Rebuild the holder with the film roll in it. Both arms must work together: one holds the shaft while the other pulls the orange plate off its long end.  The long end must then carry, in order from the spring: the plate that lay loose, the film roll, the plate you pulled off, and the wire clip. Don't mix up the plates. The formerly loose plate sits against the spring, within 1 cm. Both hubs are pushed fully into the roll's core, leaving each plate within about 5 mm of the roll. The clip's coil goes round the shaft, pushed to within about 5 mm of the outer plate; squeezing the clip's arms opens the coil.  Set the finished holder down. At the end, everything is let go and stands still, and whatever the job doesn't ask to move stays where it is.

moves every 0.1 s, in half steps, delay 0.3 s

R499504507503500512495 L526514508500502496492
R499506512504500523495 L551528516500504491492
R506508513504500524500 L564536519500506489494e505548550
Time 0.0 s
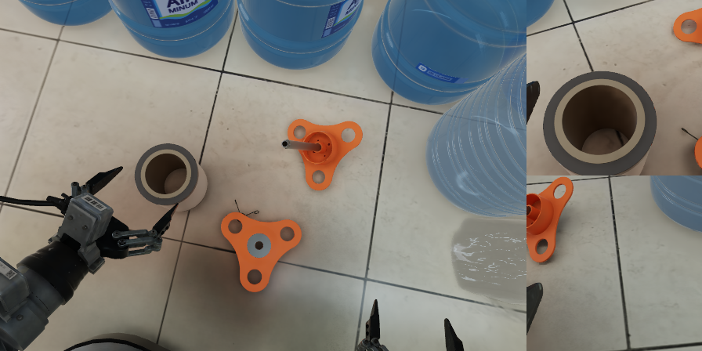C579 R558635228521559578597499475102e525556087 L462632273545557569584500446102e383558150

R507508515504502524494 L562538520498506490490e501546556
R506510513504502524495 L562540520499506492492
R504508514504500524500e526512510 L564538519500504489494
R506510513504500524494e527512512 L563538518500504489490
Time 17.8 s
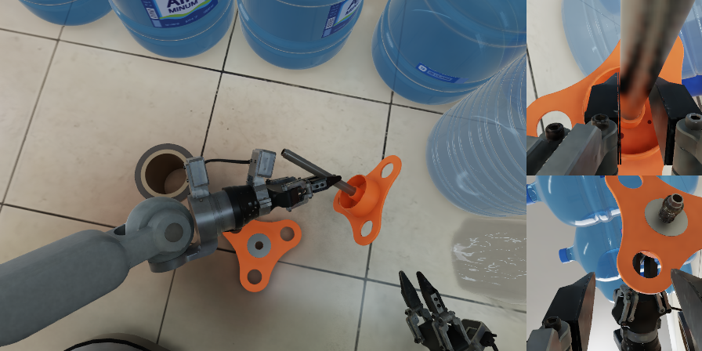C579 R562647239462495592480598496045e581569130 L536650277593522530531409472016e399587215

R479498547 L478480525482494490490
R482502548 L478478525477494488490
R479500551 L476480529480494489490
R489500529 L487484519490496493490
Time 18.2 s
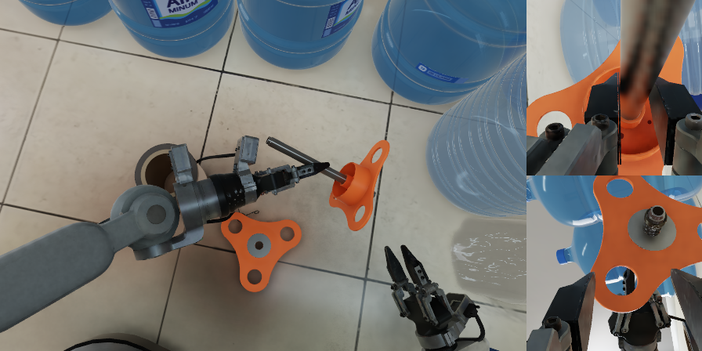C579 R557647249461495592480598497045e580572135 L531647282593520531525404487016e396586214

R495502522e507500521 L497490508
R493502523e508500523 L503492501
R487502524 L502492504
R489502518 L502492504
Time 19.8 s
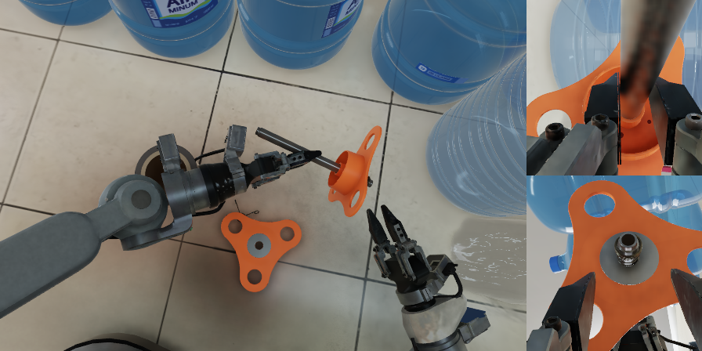C579 R550648265461495592480598497045e579576145 L527644286593518532518402501016e395586214

R484498542
R482494548
R490496531
R494500525500500500491
R493500523500500500491
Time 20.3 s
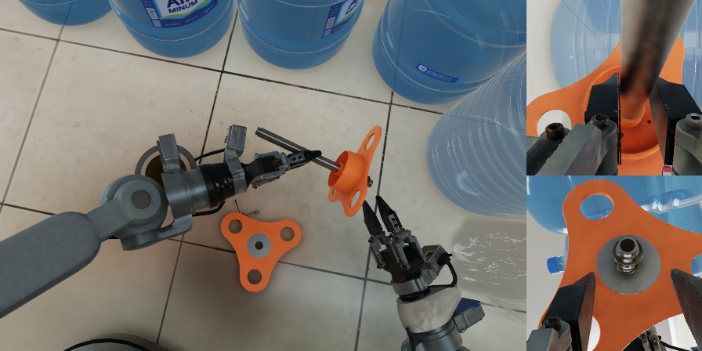C579 R548648270461495592480598497045e578577147 L527644286593518532518402501016e395586214

R493498523500500500493
R495500518
R496500515
R496500515e505498515
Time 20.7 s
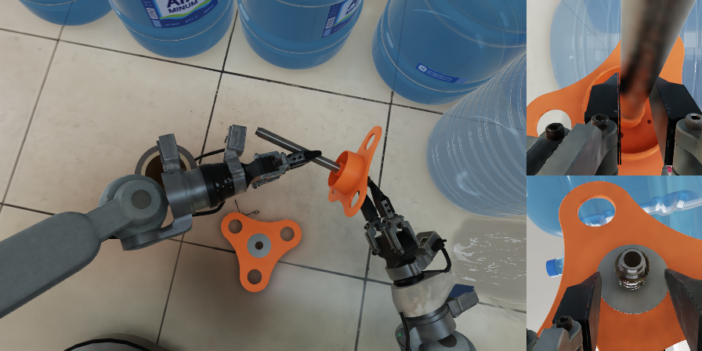C579 R546647275461495592480598497038e576578151 L527644286593518532518402501016e395586214

R496500515e506498517
R491500515
R495500509
R497500503500500500464
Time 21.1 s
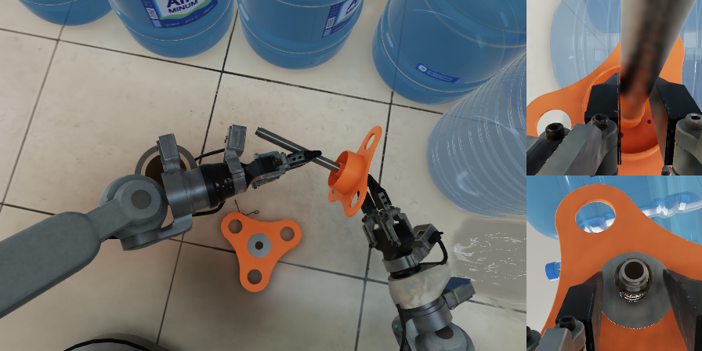C579 R546647277461495592479598497036e576579153 L527644286593518532518402501016e395586214

R500502500500500500464
R500502500500500500475
R500500500500500500479
R500500500498500501478
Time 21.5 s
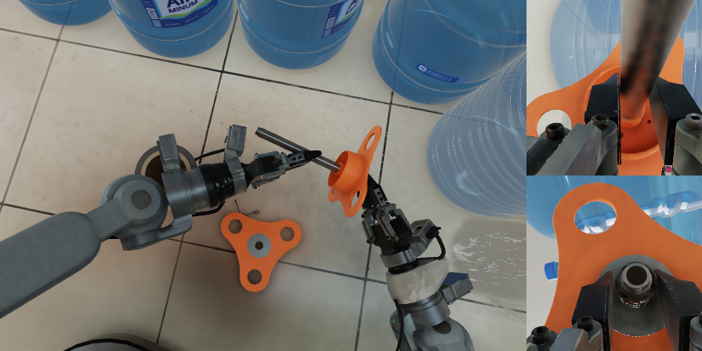C579 R545647279461495592480598497025e576579154 L527644286593518532518402501016e395586214

R500500500500500500478
hold
hold
hold
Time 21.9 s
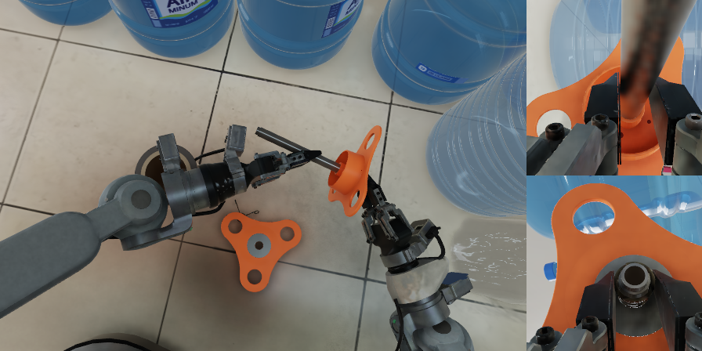C579 R545647279461495592480598497022e576579154 L527644286593518532518402501016e395586214

hold
L500502500500500500521
L500502500500500500521
L500502500501500502518
L500502500501500502506
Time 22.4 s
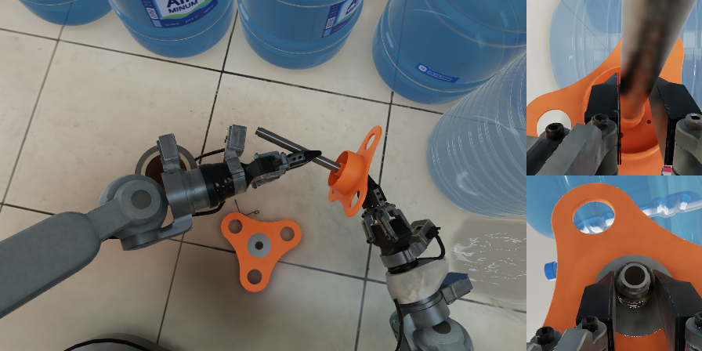C579 R545647279461495592480598497022e576579154 L527644286593518532518402501017e395586214

hold
hold
hold
L509504496500496500521
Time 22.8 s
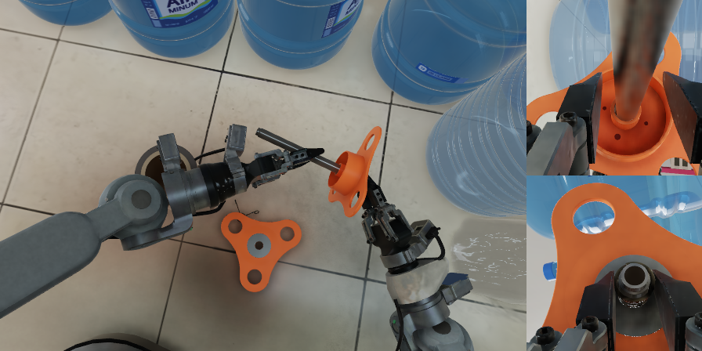C579 R545648279461495592480598497022e576579154 L527643286593518532518402501035e395586213

L518504492502492499521
L526506484500490500535
L525508482500490500525
L528506481502492499531
L528508481500492500520
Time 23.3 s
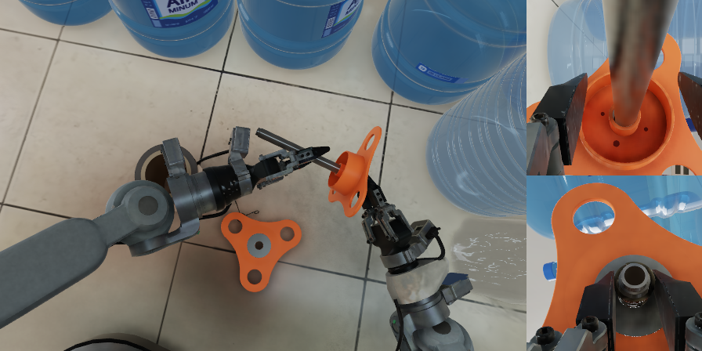C579 R545648279461495592480598497022e576579154 L529644286592517536518402501057e397587212

L532510479498496501512
L538510476
L533510481
L527506488
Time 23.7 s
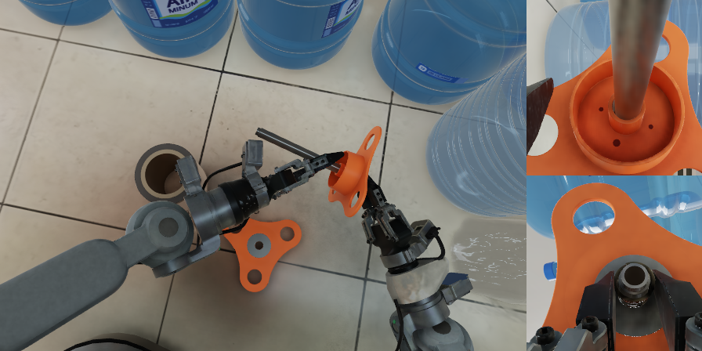C579 R545648279461495592480598497022e576579154 L534644284589517542518402501089e401589208

Re507494506 L513504494500500500461
Re507494506 L505502498500500500461
L500502500501500502471
L502500499500500500483
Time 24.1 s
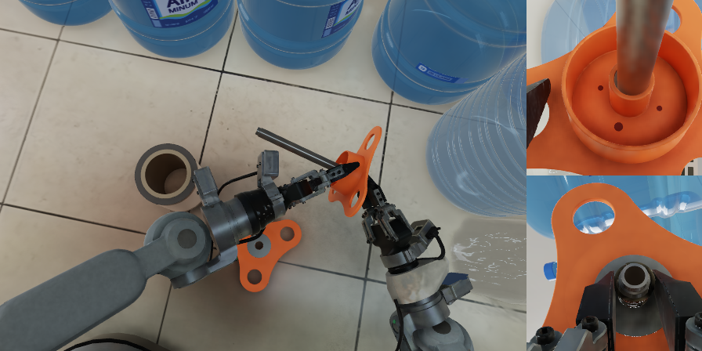C579 R545647279461495592480598497022e576579154 L540646280589517542518402501087e405590206

L502500499500500500483
L502500499500500500483
R504502498 L489496505
R505502498 L474494512
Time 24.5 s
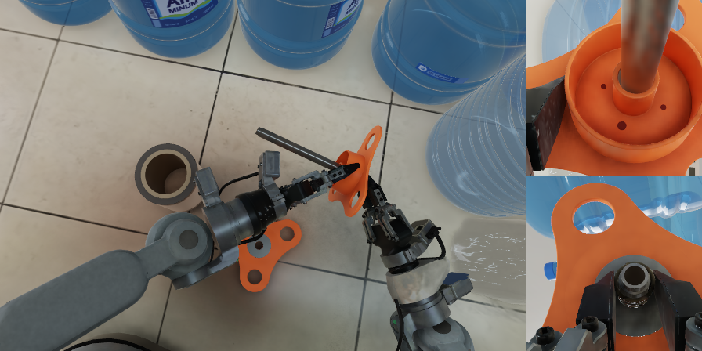C579 R545647279461495592480598497022e577578155 L540646280589517542519402501071e405590206

R513504494 L451490522e460486514
R516506493 L436488529e451480513
R515504493 L449490523
R515504493 L451488522
R516504493 L441486525
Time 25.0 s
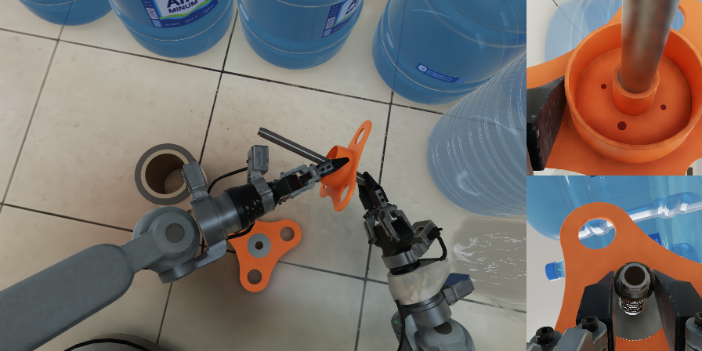C579 R546647279461495592480598497022e577578155 L534645283589518541519402501071e401589208

R520506491 L428486535
R520506491 L431486531
R518506492 L433486531
R518506492e512492508 L433486531
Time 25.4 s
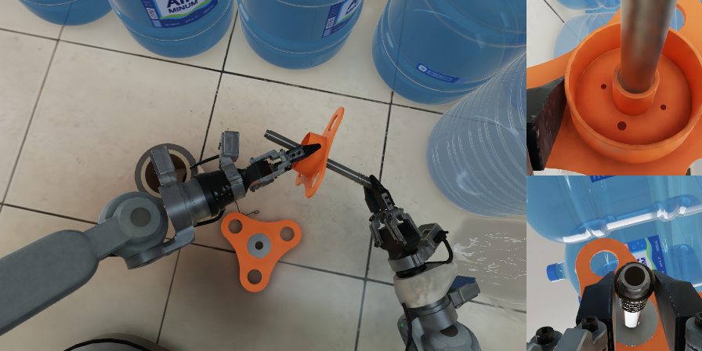C579 R548648278461494592479598497022e578578155 L525643287589518541519402501071e393586209

R520506491e513490509 L433486531
R521506493 L432486529
R518506492 L441488525
R515490484500496485490 L479510512510504513490
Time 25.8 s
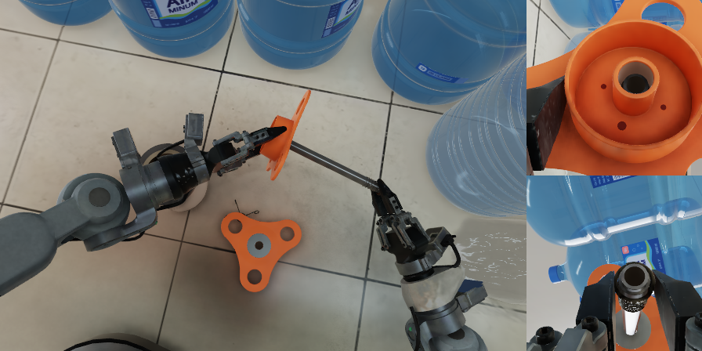C579 R552648276461494592479598497022e579577156 L509640294589518541519402501071e384580211

R509474476501490469490 L514532498520508524490
R506460475503488463490 L531538490521510528490
R496456477503488463490 L533538491522510529490
R496456477506488464490 L532536492524512529490
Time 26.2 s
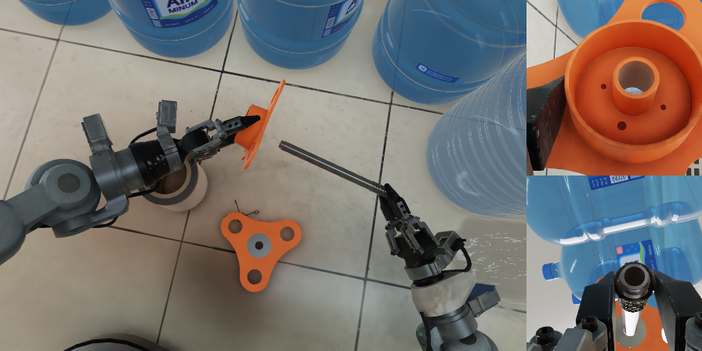C579 R554649274460496591484599497022e581575155 L500640298589520541523403498071e379577213

R498456477506486464490 L533534491523512527490
R498458477503488463490 L532538494521510528490
R501456478503488463490 L533540491522510529490
R497456475504488465490 L533538491524510529490
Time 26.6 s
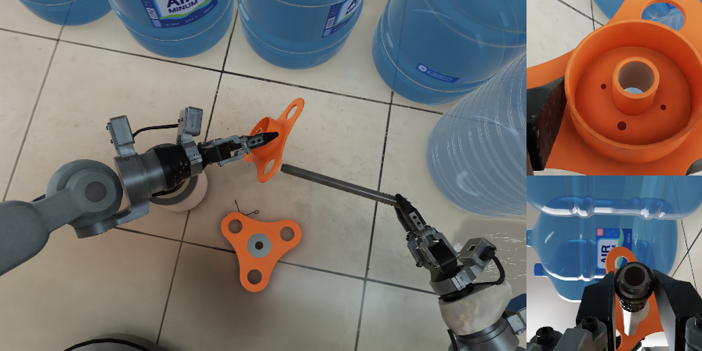C579 R557641268452508587515599499022e593562147 L507650296586534539545413478071e383578217

R498456477504488465490 L532536492524510529490
R498458477503488463490 L532538492522510529490
R499456478505488463490 L532540492521510528490
R500456476506488464490 L533540491521510528490
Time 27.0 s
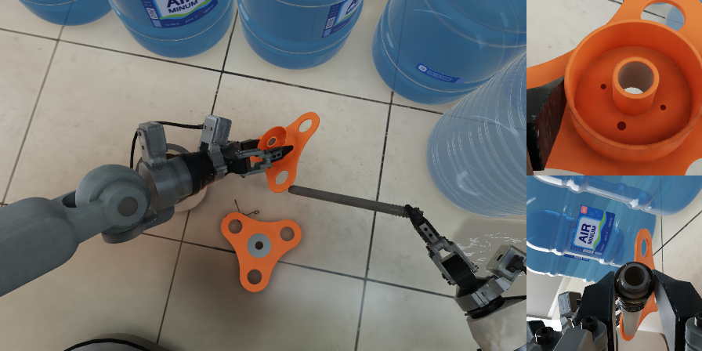C579 R558633263449520583541591503022e601549141 L512659295579546540560431461071e387580221

R500458476504488465490 L532542492522510529490
R500458476503488463490 L532540492522512529490
R501456478506488464490 L531540490522512529490
R501456478506488464490 L529542491522510529490
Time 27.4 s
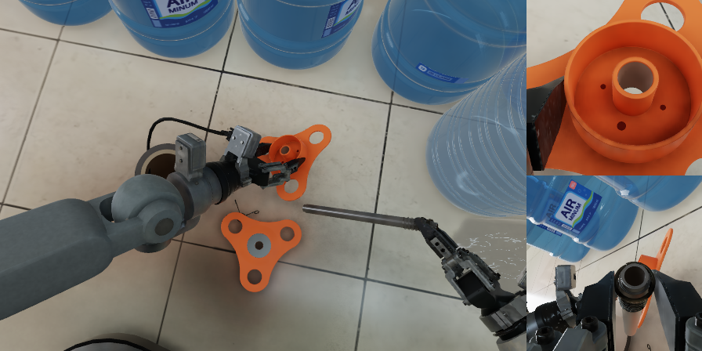C579 R559626258449532580564576510022e606536135 L518668293571556543570453446071e394583224

R503458477503488463490 L531542490522510529490
R500458480503490468490 L527542492519510528490
R500464485504492474490 L522538495517508523490
R499472487504494479490 L514534498513506518490
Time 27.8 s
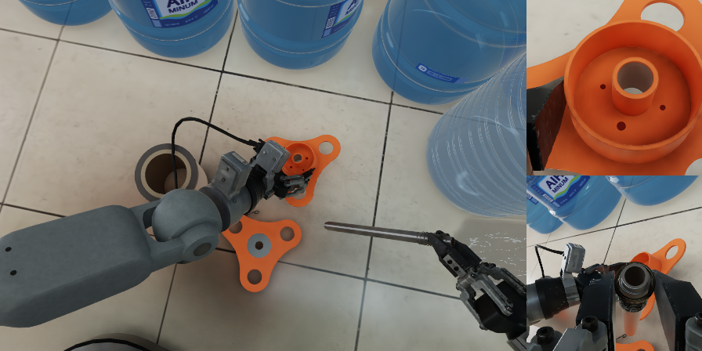C579 R561618253453544576581556518022e608523130 L524676292561563548573478435071e403586227

R501484493502496486490 L508522499507502510490
R500486496501496488490 L503516501
R504488494501496488490 L501518502
R504486494501498488490 L500518500501502502490
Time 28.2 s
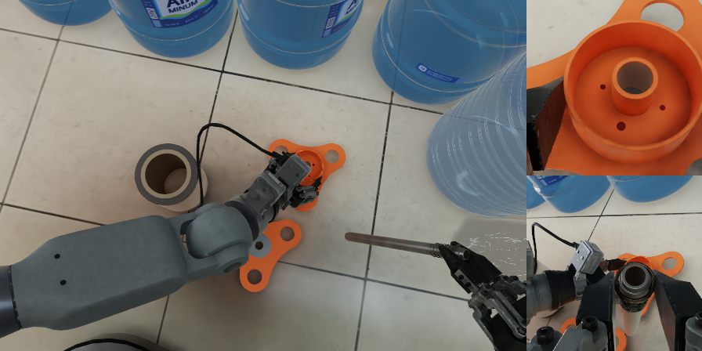C579 R561612249457551575588540524022e607514126 L528683290554566551571496430071e412588228

R504488494502498490490 L501516502
R502488495502498490490 L502514504
R505488496501498488490 L503514501503500501490
R503488497502498490490 L502514499
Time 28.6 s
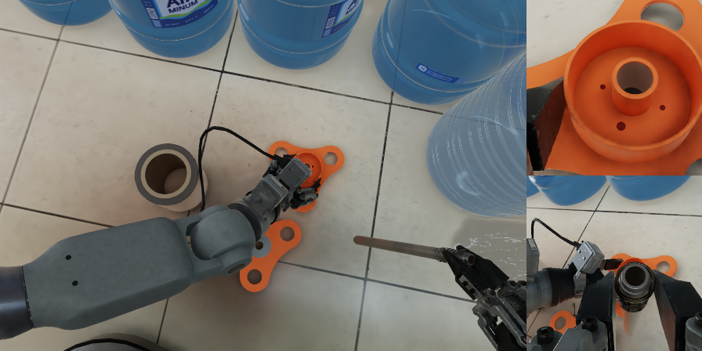C579 R561610248459553574590534526022e607511125 L528686290554567552571498430071e415589228

R502492499 L502508499
R503496501
R504498500
R505500502
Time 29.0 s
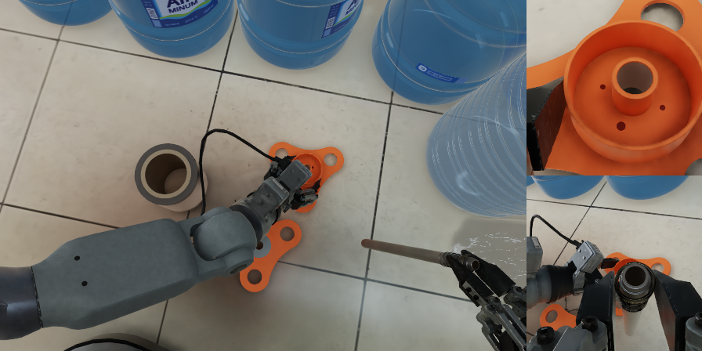C579 R561608247461556573592527528022e607507124 L529689290553566552571499429071e417589228

R505500502
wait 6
L500500500500500500518
L500500500500500500518
L500500500500500500515
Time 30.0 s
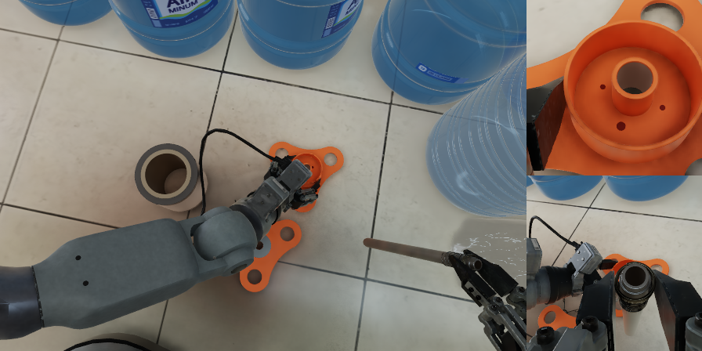C579 R562608247462555574592527528022e607507123 L529689290553566552571499429071e417589228

L499502498500500500505
hold
hold
hold
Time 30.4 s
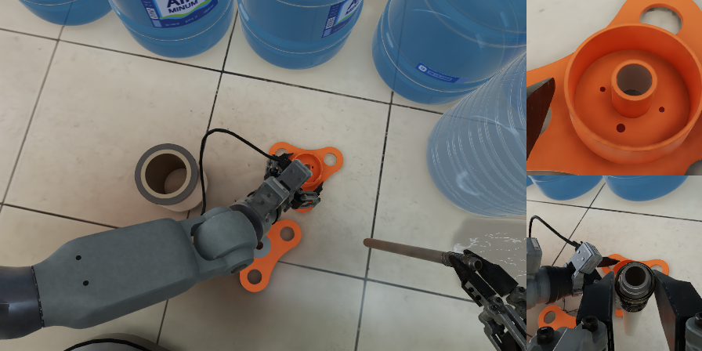C579 R562608247462555574592527528022e607507123 L529689291554566552571499429087e417589228

R501490493500496489490 L493472499498500501495
R503480488502494479490 L488442497498500501495
R498472486503492477490 L490420498
R493480490502494486490 L499442494
R496480491501494487490 L490448492501500497488
R499478487503494481490 L471444489500500500488
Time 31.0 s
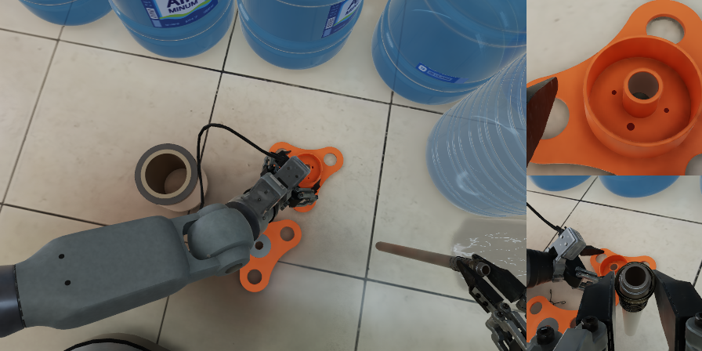C579 R563606245465559573594517530022e606503122 L527682291553567552571499429084e412588228

R499472487503492477490 L465434490500500500491
R493480490502494486490 L481446491
R494488496 L480448489499500498488
R496496500 L466446487498500501488
